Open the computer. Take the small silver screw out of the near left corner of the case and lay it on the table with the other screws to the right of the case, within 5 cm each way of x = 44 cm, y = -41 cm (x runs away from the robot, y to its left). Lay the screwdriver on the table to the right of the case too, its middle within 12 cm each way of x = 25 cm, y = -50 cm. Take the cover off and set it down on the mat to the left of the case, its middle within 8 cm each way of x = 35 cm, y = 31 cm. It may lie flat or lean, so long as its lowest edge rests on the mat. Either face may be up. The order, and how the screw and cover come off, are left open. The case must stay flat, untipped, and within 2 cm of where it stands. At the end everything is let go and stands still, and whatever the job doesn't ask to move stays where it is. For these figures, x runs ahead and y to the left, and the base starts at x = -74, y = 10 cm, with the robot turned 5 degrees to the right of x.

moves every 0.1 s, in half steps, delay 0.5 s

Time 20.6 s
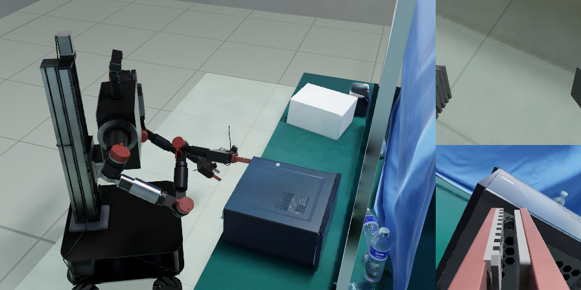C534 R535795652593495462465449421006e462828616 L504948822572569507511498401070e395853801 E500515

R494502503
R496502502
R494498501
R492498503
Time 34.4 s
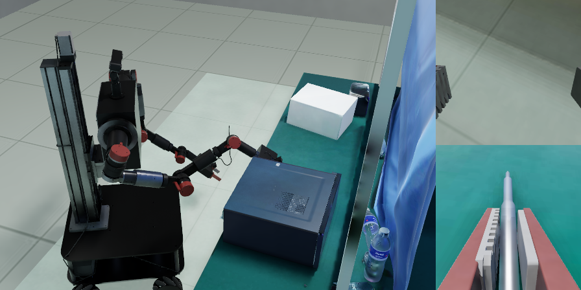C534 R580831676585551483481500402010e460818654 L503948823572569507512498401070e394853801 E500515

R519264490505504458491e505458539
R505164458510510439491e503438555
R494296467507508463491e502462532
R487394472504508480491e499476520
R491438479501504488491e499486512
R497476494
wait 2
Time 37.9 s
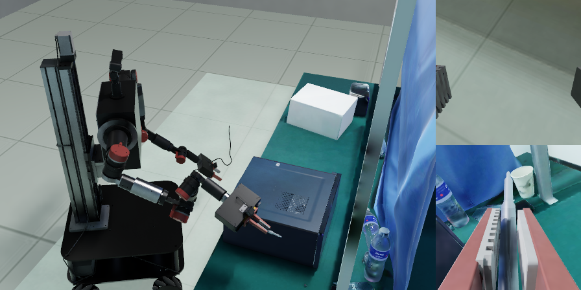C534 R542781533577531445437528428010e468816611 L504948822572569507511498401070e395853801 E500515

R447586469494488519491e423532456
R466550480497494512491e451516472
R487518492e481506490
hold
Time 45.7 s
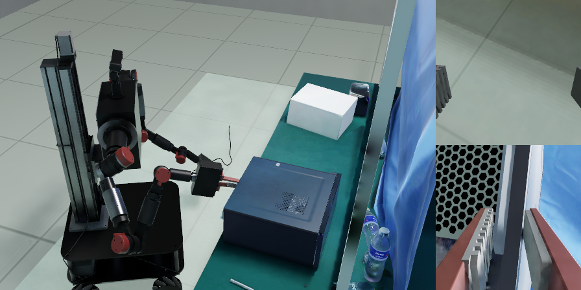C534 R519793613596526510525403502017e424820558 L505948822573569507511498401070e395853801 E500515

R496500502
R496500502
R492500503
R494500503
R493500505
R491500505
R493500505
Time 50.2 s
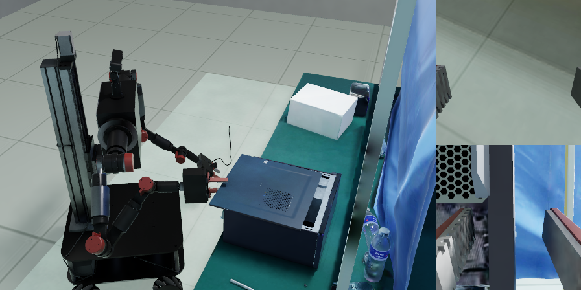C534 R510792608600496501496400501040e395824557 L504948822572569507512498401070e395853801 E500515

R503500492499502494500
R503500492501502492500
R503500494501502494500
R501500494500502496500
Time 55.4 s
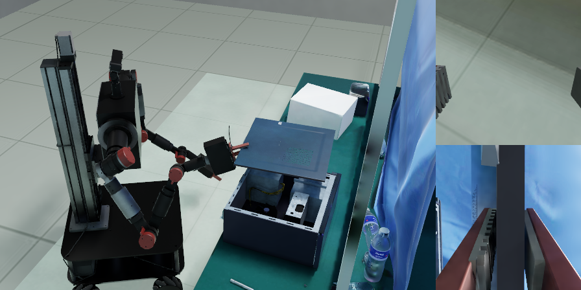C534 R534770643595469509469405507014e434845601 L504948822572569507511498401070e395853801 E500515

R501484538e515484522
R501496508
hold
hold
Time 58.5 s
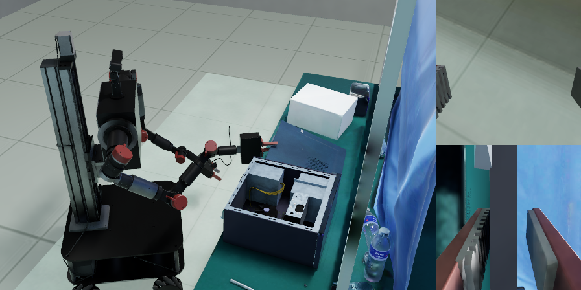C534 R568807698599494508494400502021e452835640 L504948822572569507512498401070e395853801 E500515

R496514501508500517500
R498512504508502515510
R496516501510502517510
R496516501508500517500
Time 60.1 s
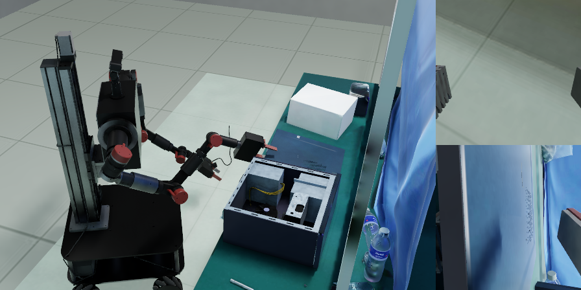C534 R564819698593536508537409483058e452830650 L504948822572569507512498401070e395853801 E500515

R498506502503500504500e492498515
R498508502503502506500
R498508500503502506500
R498506500503500506500
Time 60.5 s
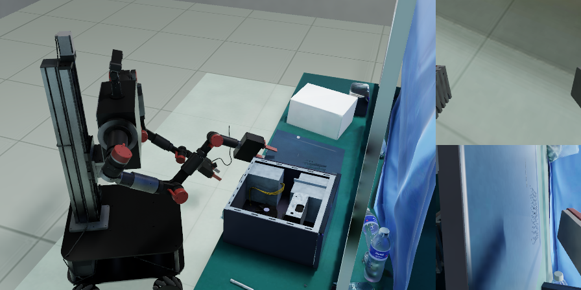C534 R564821698592539509540410481058e453829651 L504948822572569507512498401070e395853801 E500515

R500508502503500506500
hold
hold
hold
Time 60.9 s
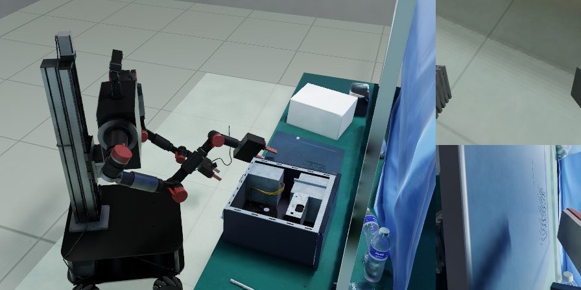C534 R563823699590543509544413479058e452829653 L504948822572569507512498401070e395853801 E500515

hold
hold
R470500510e483512506
R414500530e451530520
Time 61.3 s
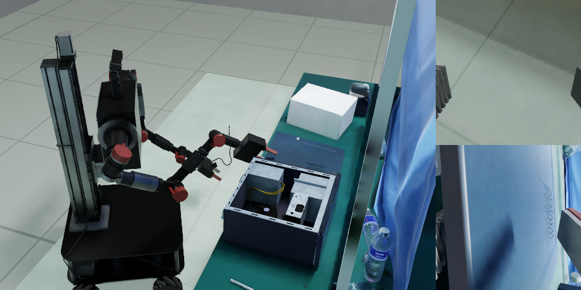C534 R563824699588546510547415477058e452828654 L504948822572569507512498401070e395853801 E500515

R403500532e445532521
R452498516e472516511
R490502503
hold
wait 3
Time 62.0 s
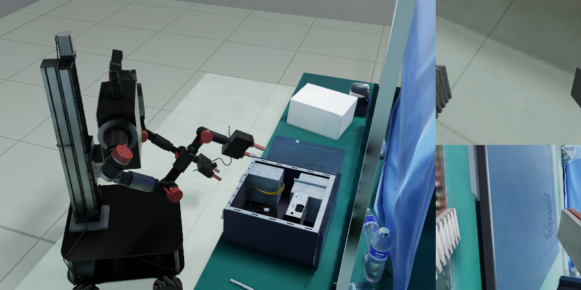C534 R549822704589545511546414477058e445832657 L504948822572569507512498401070e395853801 E500515

hold
hold
hold
hold
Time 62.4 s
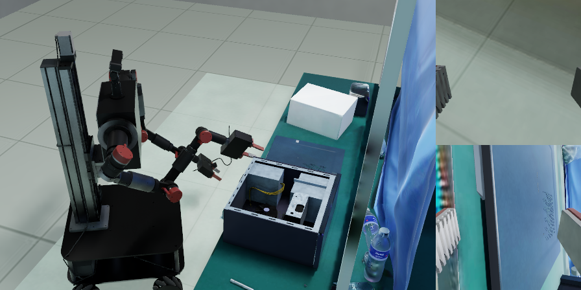C534 R549822704589545510546414477058e445832657 L504948822572569507512498401070e395853801 E500515

hold
hold
hold
hold
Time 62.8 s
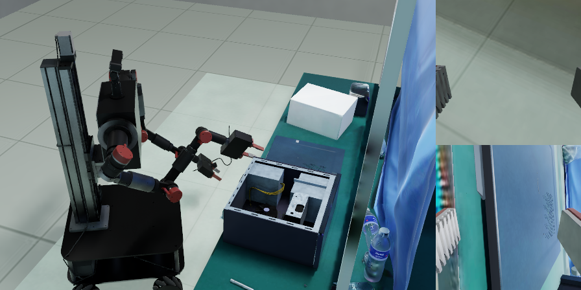C534 R549822704589545510546414477058e445832657 L504948822572569507512498401070e395853801 E500515

hold
hold
hold
hold
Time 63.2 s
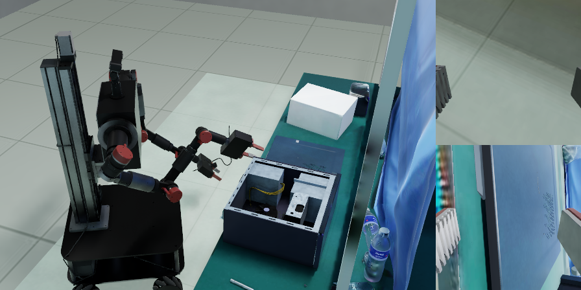C534 R549822704589545510546415477058e445832657 L504948822572569507512498401070e395853801 E500515

done
